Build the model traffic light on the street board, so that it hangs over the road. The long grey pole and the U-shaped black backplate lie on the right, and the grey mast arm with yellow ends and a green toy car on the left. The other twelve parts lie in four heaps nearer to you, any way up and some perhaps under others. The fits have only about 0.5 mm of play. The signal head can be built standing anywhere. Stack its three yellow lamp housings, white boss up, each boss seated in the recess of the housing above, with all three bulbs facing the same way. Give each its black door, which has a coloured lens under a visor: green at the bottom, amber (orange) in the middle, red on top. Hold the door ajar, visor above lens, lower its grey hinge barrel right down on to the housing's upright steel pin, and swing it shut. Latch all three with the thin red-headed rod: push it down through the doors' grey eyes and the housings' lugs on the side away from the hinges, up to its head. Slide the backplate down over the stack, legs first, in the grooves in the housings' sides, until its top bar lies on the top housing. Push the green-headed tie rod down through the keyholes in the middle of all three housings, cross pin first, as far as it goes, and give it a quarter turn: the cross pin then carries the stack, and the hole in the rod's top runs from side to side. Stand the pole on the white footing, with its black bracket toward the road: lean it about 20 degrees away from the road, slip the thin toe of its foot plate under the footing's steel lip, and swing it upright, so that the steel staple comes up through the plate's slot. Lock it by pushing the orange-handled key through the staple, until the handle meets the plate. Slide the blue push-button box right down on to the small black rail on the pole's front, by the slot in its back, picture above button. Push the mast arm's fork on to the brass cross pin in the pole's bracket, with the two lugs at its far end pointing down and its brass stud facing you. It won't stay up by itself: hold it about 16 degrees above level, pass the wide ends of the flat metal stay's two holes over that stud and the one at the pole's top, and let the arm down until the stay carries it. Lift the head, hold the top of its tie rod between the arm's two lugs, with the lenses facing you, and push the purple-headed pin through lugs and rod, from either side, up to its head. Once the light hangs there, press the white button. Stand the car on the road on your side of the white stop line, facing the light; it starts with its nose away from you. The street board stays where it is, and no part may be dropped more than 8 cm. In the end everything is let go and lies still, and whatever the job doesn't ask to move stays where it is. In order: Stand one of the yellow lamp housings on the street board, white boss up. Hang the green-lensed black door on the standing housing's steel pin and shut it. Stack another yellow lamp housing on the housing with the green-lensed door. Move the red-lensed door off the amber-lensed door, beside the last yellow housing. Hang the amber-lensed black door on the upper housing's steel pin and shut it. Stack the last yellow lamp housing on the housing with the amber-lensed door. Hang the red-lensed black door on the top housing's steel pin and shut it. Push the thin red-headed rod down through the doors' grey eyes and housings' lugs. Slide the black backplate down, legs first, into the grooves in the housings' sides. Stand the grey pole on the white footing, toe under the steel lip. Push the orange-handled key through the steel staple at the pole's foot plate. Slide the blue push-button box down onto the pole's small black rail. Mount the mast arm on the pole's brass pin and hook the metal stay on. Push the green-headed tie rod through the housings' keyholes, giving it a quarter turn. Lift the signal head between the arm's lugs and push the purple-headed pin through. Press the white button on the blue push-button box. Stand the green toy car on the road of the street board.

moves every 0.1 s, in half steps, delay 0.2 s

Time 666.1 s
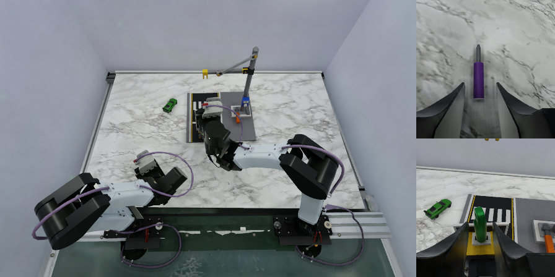C560 R499664377486499599599499514026 L440706334446535577581495559036

R491514500 L498506501
R491514500 L498506501
R493514499 L498506501
R495510498 L500506500
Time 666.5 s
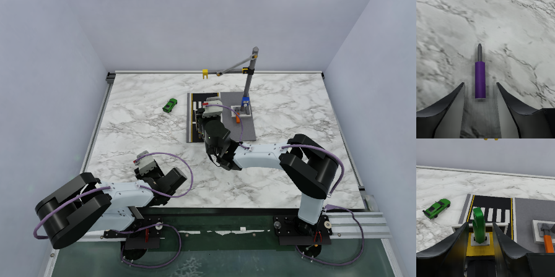C560 R499665377486500599599498514026 L440706334446535577581495559036

R497506499 L500506500
L502504499
hold
hold
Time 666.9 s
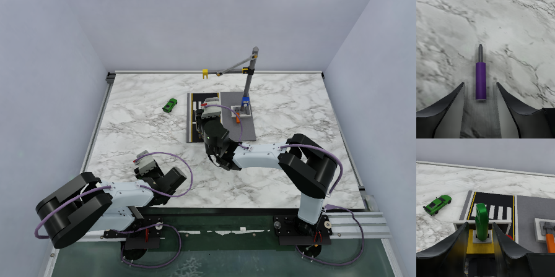C560 R498666377484502599599498516026 L440706334445535576580496559036

hold
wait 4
R500498500500496500500 L502502499497500499464
R500496500500492500500 L502502499497500499464
R500496500500484500494 L503502501499500498478
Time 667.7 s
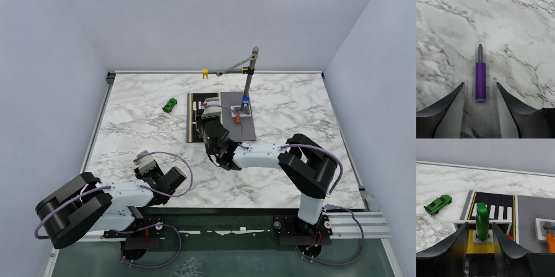C560 R498666377484502599599498516026 L440706334445535576581497559023

R504494500502478499494 L504502503499500498488
R507494497502474499494 L504502503499500498488
R507492492503470501500 L504502503499500498488
R505478488504468505500 L504502503
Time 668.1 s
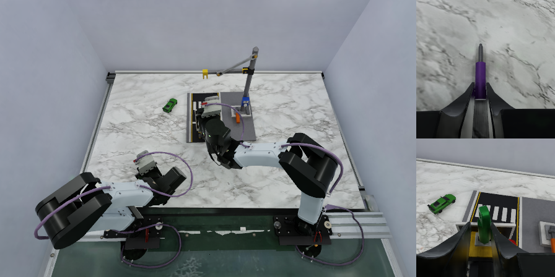C560 R498668378477503597597497523020 L439706334445535576581497559012

R503466488505470506500 L503500501
R503468488507478505500
R503468488507486505500
R505472488507492505480 L495490494495500504490
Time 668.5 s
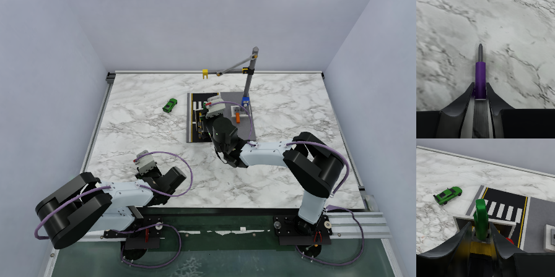C560 R498669378465504593593497536019 L439706334445535576580497559012

R508474489506494504480 L487478486491500509490
R510474488506496504486 L485458487491500509490
R511474490504498505486 L483442488495500509490
R508476494504500505486 L492428502504498505490
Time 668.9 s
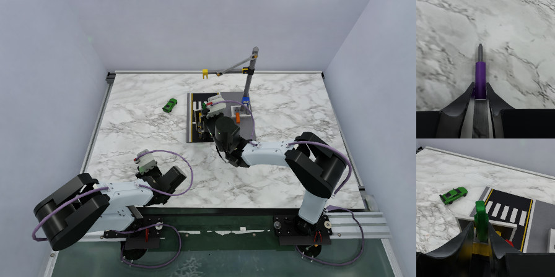C560 R498669377461504592592498539014 L440705333446539575581500558012

R504478498504502505490 L497426508510498502490
R501478502504502505490 L495446507509498505490
R501478502504502505490 L488466503506498508490
R501478502504502505490 L484482499503498512490
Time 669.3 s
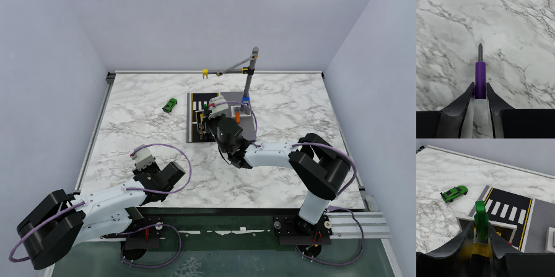C560 R499668376461504592592498540014 L442696334449540576581493558012

R499478503504502505490 L487484500503496512490
R499480503504502505490 L487484500505498511490
R499480503504500505490 L487482502507498510490
R499480503504500505490 L491480504508498507490
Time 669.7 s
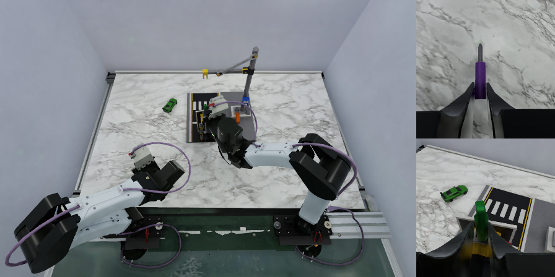C560 R499668376461504592592498540014 L441696334448541575581495558012

R499480503504500505490 L491484504508498507490
R496482502504500505490 L493486503506498508490
R497486504 L495488503504498505490
R497488504 L498492501
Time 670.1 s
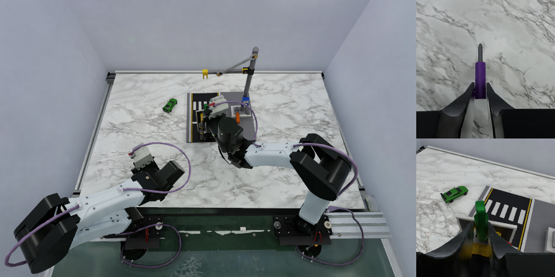C560 R499667376461504592592498540014 L440695334447538576581496559012

R497488504 L501496502
R497488504
R497488504
R496490502
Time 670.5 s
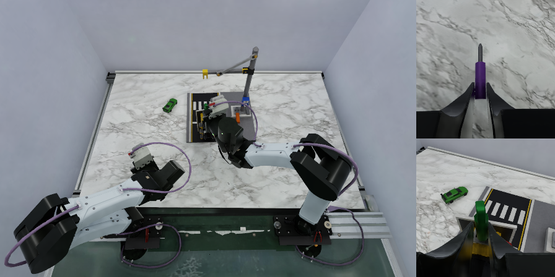C560 R499667376461503592592498540014 L439694334445536576580497559012

R496492502
R496494502
R498496501
R498496501
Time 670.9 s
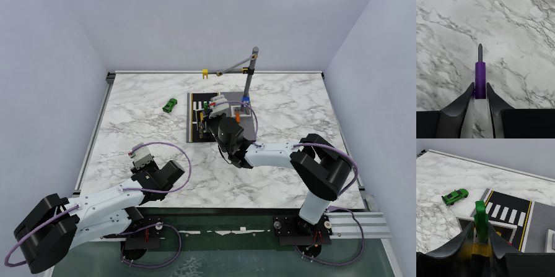C560 R499666376461502592592499539014 L440694334445536576580497559012

hold
hold
hold
hold
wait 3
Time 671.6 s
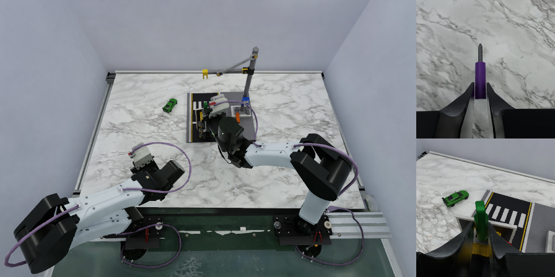C560 R498665376461501592592499539014 L440694334445536576580497559013

R500506500
R500510500
R500514500
R500518500
R500522500
R500528500
R500534500
R502540499
R502544499496500495490
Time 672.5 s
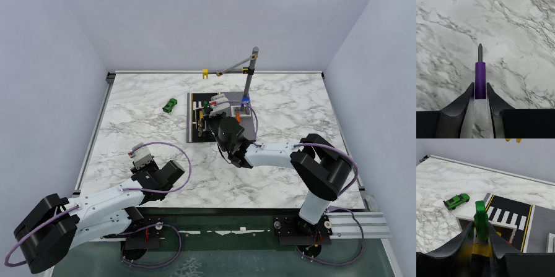C560 R498664377461499592592500539014 L440694334446536576580497559013

R502548499495500494490
R502552499494502492490
R502554499494504492490
R502556499493508490490
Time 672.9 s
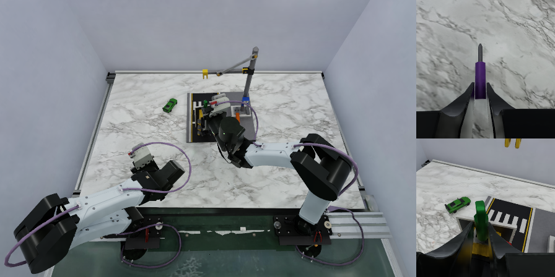C560 R498663377461497592592501539014 L440694334446536576580497559013

R504558500493512490490
R505558502491516491490
R502554499492516493490
R496550497494516492490
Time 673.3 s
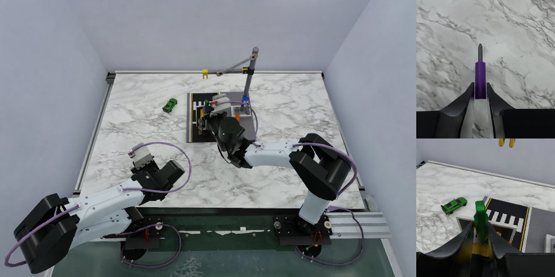C560 R500664378465498594594501535014 L440694334446536576580497559013

R494544496495516494490
R494540496495518494490
R495540498495518494490
R497540499494518492490
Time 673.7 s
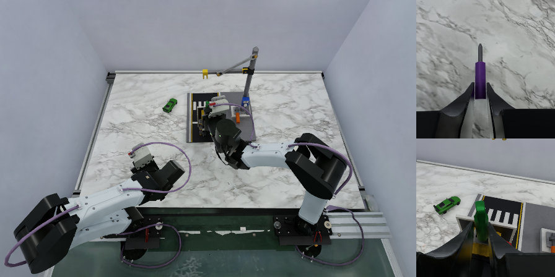C560 R500665378472498596596501528014 L440694334446536576580497559013

R497544499494518492490
R499546498493516490490
R498548496491516491490
R497550495490512489490
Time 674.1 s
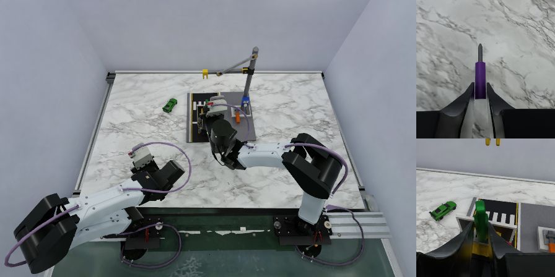C560 R500663378481497598598502519014 L440694334446536576580497559013

R496548495490510489490
R493552495490506489490
R493558495489502487490
R491562495489500486490
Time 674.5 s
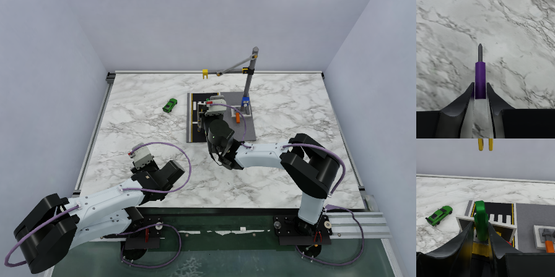C560 R501661378487495599599504514014 L440694334446536576580496559013

R490562494489498486490
R490558494489498487490
R493542495492498488490
R500520496496500495490
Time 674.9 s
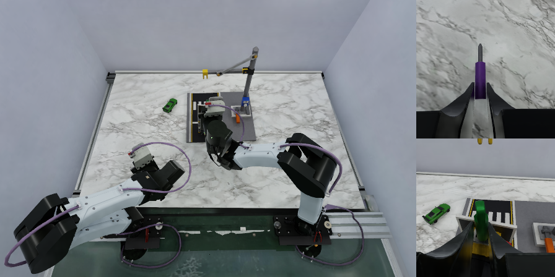C560 R500667378487499599599500513014 L440694334446536576580496559013

R504506498
R504508498
R504508498
R504506498
R504506498
R504506498
R502506499
R502506499
R502506499
R501506497
R501504497
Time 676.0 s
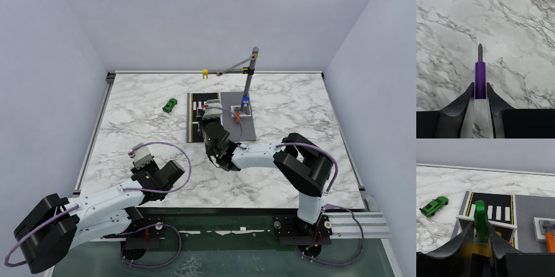C560 R499668378487500599599499513014 L440694334446536576580496559013

R501500497
R501500497498500496514
R501498497
R500498496498500496505
R502496495498500496494
R505494496499500498495
R505490496
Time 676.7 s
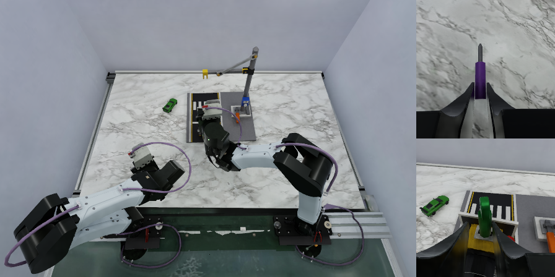C560 R499668377487500599599499513020 L440694334446536576580496559013

R505486496
R505486496
R503486496
R502486499
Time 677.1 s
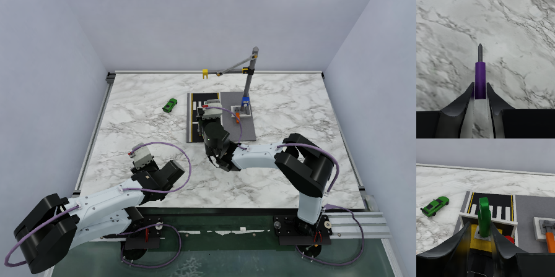C560 R499667377487500599599499513020 L440694334446536576580496559013

R502488499
R500486500
R501484502
R501484502
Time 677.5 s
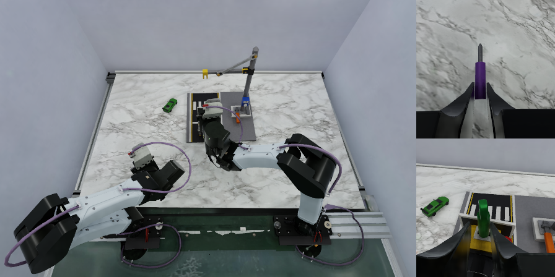C560 R500667377487501599599499513020 L440694334446536576580496559013

R501486502
R500488500
R501488502
R500490500
